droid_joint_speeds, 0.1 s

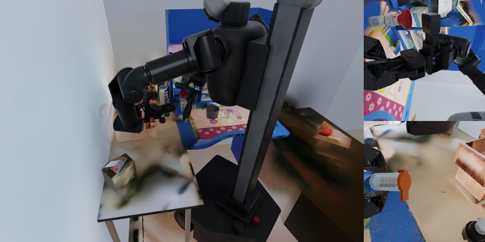R joints -47 -38 81 -106 -119 39 -26, 227 78 91, -16 66 -73, 34 -66 -67, 30. L joints -71 57 -134 -82 63 -58 -48, 277 111 183, -18 -97 -14, -98 18 1, 0. Camera -418 845 795, 54 -61 -58, -75 -66 0

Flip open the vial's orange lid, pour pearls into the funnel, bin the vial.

[0.14, -0.23, -0.17, -0.27, 1.53, 0.06, 1.38, 1.00, 0.00, 0.00, 0.00, 0.00, 0.00, 0.00, 0.00, 1.00]
